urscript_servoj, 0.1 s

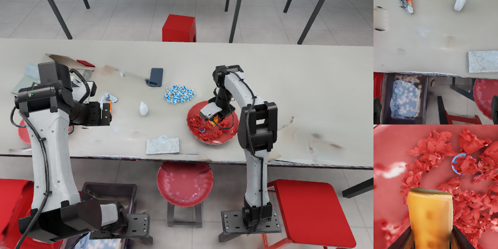R joints 10 128 116 -82 -6 -118, 410 -153 104, -8 9 -99, 80 60 -1, 31. L joints 14 78 98 -84 6 12, 275 288 313, 45 0 -89, 1 -100 1, 98. Camera -113 4 844, 56 -2 -83, -3 -100 0
servoj([0.1659, 2.2412, 2.0265, -1.4245, -0.1021, -2.0538]) # right
rq_move(173) # right
servoj([0.2414, 1.3527, 1.7036, -1.4651, 0.1121, 0.2030]) # left
rq_move(0) # left

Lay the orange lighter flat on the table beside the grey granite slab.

servoj([0.1979, 2.2503, 2.0464, -1.4214, -0.1282, -1.9627]) # right
rq_move(181) # right
servoj([0.3402, 1.3735, 1.7217, -1.4732, 0.1553, 0.2921]) # left
